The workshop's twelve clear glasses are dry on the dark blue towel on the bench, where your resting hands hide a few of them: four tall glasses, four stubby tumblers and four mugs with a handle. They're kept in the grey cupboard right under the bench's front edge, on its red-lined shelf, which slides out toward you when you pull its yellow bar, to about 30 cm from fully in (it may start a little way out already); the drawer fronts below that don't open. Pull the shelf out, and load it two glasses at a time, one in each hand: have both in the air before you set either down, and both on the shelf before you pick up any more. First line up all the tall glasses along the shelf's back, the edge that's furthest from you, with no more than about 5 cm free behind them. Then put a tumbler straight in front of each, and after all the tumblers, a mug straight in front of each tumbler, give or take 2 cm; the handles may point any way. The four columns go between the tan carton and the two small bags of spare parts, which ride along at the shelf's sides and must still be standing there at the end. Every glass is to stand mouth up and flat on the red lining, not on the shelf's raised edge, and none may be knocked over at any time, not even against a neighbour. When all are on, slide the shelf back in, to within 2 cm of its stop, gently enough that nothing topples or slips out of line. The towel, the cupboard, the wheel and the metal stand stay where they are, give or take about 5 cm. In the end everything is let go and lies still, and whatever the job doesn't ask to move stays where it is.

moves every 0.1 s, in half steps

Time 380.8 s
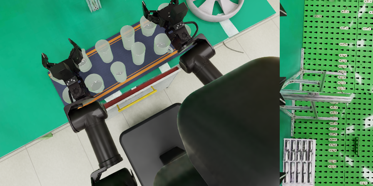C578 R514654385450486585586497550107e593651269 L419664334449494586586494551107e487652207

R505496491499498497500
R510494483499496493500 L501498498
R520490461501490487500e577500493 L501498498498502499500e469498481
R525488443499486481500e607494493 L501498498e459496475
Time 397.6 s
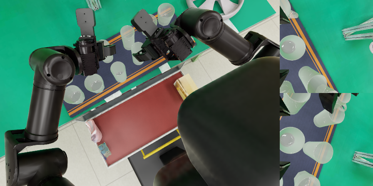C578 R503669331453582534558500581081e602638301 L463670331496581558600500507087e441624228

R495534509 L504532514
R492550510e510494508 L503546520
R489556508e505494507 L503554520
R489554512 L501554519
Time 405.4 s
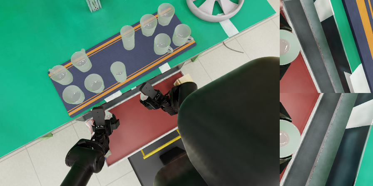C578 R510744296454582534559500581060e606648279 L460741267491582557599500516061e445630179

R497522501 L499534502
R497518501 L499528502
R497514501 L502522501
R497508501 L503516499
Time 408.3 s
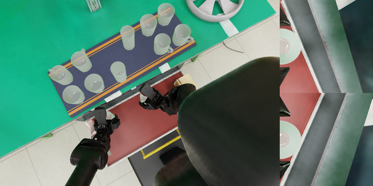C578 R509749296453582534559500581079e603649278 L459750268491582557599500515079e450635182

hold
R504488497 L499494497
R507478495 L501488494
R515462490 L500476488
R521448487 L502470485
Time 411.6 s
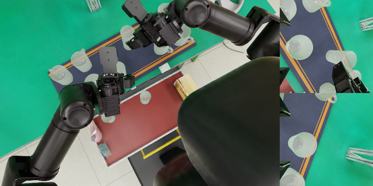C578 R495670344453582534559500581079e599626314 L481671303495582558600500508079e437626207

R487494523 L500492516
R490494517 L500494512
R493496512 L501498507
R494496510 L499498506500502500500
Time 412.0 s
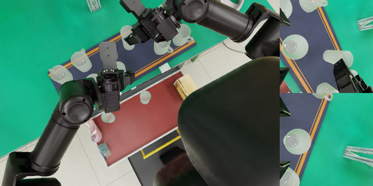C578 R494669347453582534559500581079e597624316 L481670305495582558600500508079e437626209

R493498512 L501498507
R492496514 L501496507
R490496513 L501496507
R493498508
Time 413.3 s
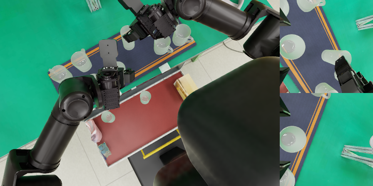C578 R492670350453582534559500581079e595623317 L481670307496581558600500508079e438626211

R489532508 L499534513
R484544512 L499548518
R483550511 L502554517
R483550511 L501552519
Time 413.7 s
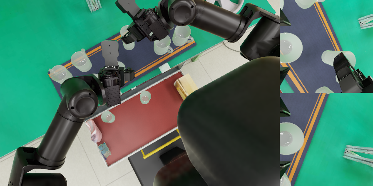C578 R489678353453582534559500581079e592624316 L480679311495581558600500507079e440628212

R486538508 L501538514
R492526507 L501526510
R495510504500500500470 L502512505500500500470
R497502501500500500469 L502506501500500500470
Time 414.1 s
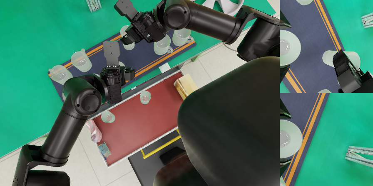C578 R488683354454582534558500581066e590624315 L480683313496582557600500507066e441630213

R497498501500500500477 L500500500500500500478
R498500499500500500489 L499500502500500500490
R500498500500500500489 L499500502500500500490
R500498500500500500489 L499500502500500500490
R500490500 L500490500
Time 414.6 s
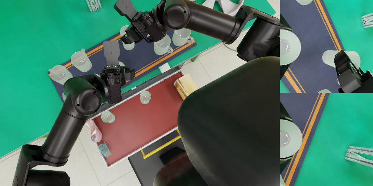C578 R488683354454582534558500581061e590624315 L480683313496582557600500507060e441630213

R500480500 L500482500
R502460497 L502462497
R505444496 L504444493
R504450497 L503450495
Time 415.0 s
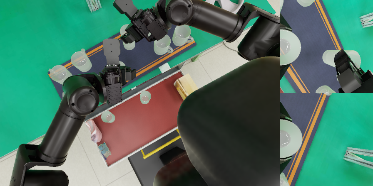C578 R488676351454583533558500581061e591623316 L481677311496582557600500507060e441629214

R503464499 L501464498
R502482501 L500480500
R500490504 L499490502
R502496505 L497494501
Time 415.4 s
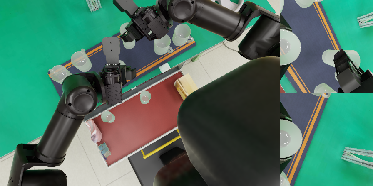C578 R489674351454582533558500581061e591623316 L482674311496582557600500507060e440628214

R502496505 L499494502
R502496505 L499496502
R500494504 L499496502
R501496503 L499496502
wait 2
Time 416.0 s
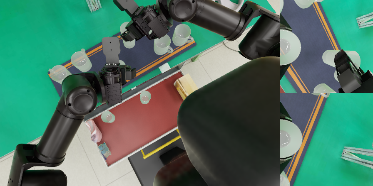C578 R489673351454582534558500581061e592623316 L482673311496582557600500507060e440628214

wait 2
R508498490 L502498492
R516498479 L504498484
R530500459 L511498467
R541500447 L516496454498498499490
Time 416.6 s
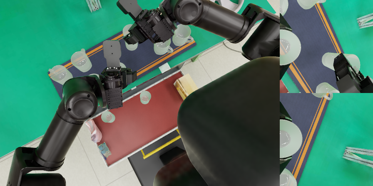C578 R493672346454582534559499581061e596625315 L483672307495582557600501507060e439628211

R545502440 L521498445
R546502441 L519500444501498498490
R546500438 L519506442501496498490
R546500438 L519510442
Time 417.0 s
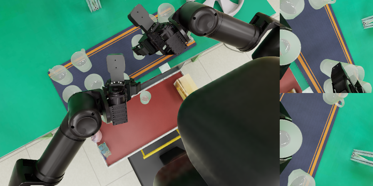C578 R502671335454582534558499581061e605629311 L486672296494581558600500509060e439628202

R545500440 L519516442
R545500440 L518520443498498499490
R546500438 L516530447
R546500438 L515536449
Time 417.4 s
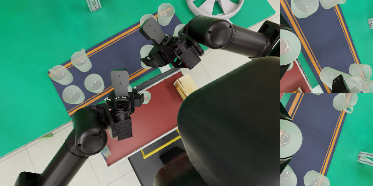C578 R511670323454582534558499581061e615631306 L488676287493581558599500510060e439627193

R547504439 L513544452497498498490
R547506439 L511550456
R549516440 L509556464498498499490
R548522442 L506558469
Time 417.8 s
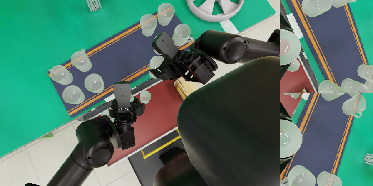C578 R520671313454582535559499581061e625631300 L490684280493581559599501512060e440627185

R549532445 L503562474497496498490
R546540446 L498564478
R544554454 L499562486
R542562457 L500560488
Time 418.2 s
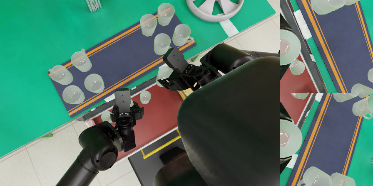C578 R528678305453581535559499581061e635630294 L489696278492581558599501513060e442628182

R536568468 L498550495498498499490
R531572474 L498542495
R527578485 L499546497498496499490
R525580489 L497556498
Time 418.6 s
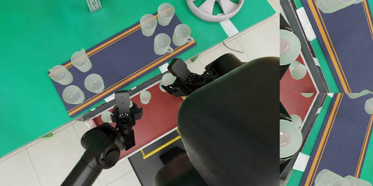C578 R533692303453581535558499581061e640629289 L487705278491581558599501515060e444630181

R519578495 L499562497
R515578497 L497562498
R511578501 L498562499
R509578500 L497562501
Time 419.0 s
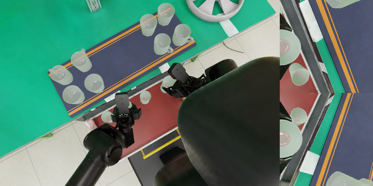C578 R535706305453581535558499581061e640631286 L486716278491581557599501515060e448633182

R506576501 L499562502
R503576502e483524477 L498560503
R500576504e479526477 L497558505
R498576503 L496558507
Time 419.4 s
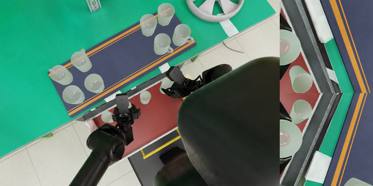C578 R536721307454582534558499581061e637635283 L485728279491582557599500515060e451636184

R496574507 L498560508
R494574503 L498560508
R492572507 L499558506
R492566507 L499554506
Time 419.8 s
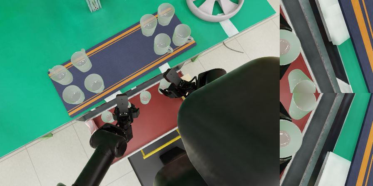C578 R535735309454582534559499581061e631640281 L484739281491582557599500515060e456640188

R494544503 L500536504
R495536502 L501528503
R493534501 L503526504e520512504
R494534499 L503526502e522512505
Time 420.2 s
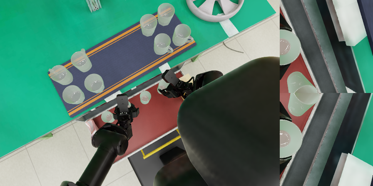C578 R534742310454582534559499581061e627642280 L483744282491582557599501515060e458642190

R494526499 L503522499
R494520499 L501520498
R495514497 L502512501
R496512495 L504508500
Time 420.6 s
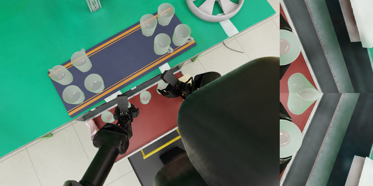C578 R534746311454582534559499581061e624644279 L483748282491582557599501515060e461644190

R496514495 L504508500
R497516496 L503512499
R497516494 L503512499
R497512494 L504508500
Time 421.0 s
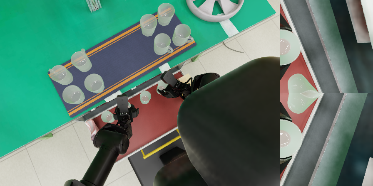C578 R534749311454582534559499581061e622644279 L483749282491582557599501515060e461644191

R497506494 L504504500
R496502495 L504502500
R496500495 L504502500
R496500495 L504502500
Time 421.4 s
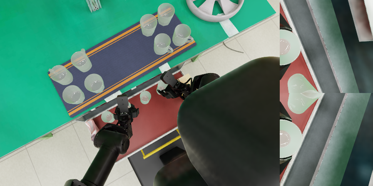C578 R534749311454582534559499581061e622645278 L483750282491582557599500515060e462644191

R497500496 L504502500
hold
hold
hold
R500500500500500500520 L501500498500498500521
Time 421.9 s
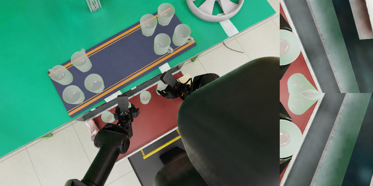C578 R534749310454582534558500581062e622645278 L484750282491582557599500515061e462644191

R500500500500500500520 L501500498500498500521
R500502500500500500516 L501500498500500500517
R501502498500500500505 L498500499500500500505
hold
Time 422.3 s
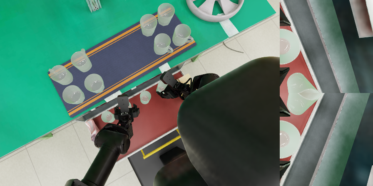C578 R533749311454582534558500581079e622645278 L484750282491582557599500516080e462644191

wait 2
R506490497 L499496497
R510480494 L498490495
R517462489 L500482491
R524448486 L501476487
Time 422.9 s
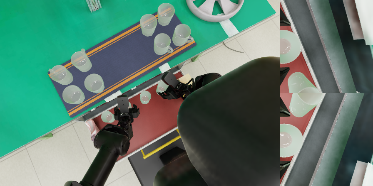C578 R535744309454582534558500581079e627642279 L484747281491581557599500516080e460643189

R526438490 L503470483
R525436491 L503468483
R526424503500498500500 L502458480
R526412510500496500500 L499446477
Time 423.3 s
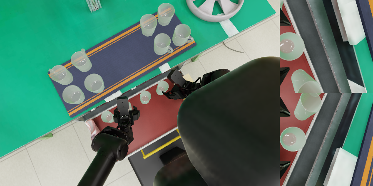C578 R539732307453582533558501582079e635637281 L484741278491582557599500516080e457641186

R530398521503494499505 L485436478500502500500
R531390522502492501505 L474430481500506500500
R530388528502492501505 L463428484499506502500
R532388534503494499500 L462428486499508502500
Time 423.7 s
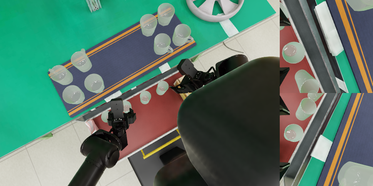C578 R546709310452582529554501584084e647622289 L480726274493582557599500513080e447631179

R525390546503494499500 L461428488502508501506
R520390559504492500500 L461428488502508501506
R510404572506492501505 L461430488500508500506
R505416581504492500505e510452526 L460430489500508500500
